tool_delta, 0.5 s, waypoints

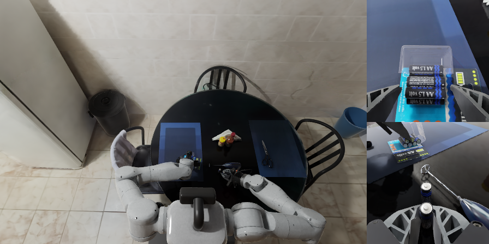R 260 1301 485, -63 59 51, 63 0 77, 13. L 41 1300 577, 11 81 57, 98 0 -19, 63. Camera 1331, 0 83 56, 100 0 0

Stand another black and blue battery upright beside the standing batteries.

R510498494500500500516 L498500492500498501483
